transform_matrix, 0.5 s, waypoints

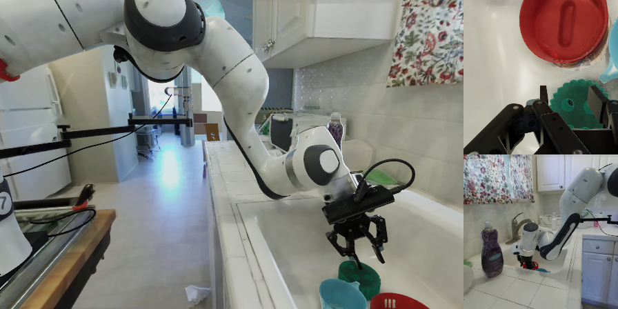R 772 -14 111, 33 -36 -87, -88 22 -42, 47. Camera 364 -405 498, 18 95 -25, 98 -19 -1
matrix: -0.346 -0.879 0.329 0.772 -0.905 0.220 -0.364 -0.014 0.247 -0.423 -0.872 0.111; gripper: 0.047

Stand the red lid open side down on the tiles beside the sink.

matrix: -0.038 -0.982 0.183 0.728 -0.860 -0.061 -0.506 -0.065 0.509 -0.176 -0.843 0.102; gripper: 0.042
